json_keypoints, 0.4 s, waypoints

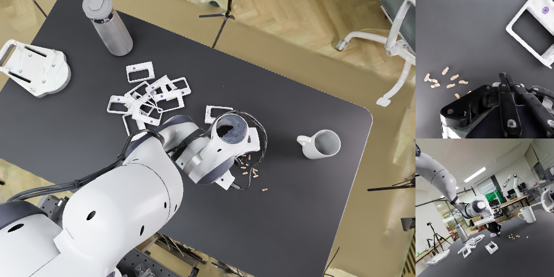R 542 -145 47, -1 -1 -100, 16 99 -1, 4. Camera 400 -163 964, 18 9 -98, 47 -88 0
{"arm": {"points": [543.9, -144.3, 166.6, 540.4, -157.2, 46.7, 544.2, -133.1, 46.5]}}

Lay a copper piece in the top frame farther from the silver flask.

{"arm": {"points": [524.3, -92.2, 182.0, 518.8, -100.5, 62.0, 529.4, -83.5, 62.0]}}
